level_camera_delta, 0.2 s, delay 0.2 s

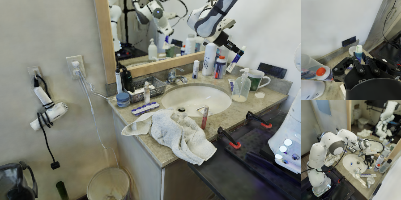R 493 283 976, 84 53 -10, -9 -4 -100, 30. Camera 503, -1 51 86, 100 1 0

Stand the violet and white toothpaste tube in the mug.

R585485489501502480470
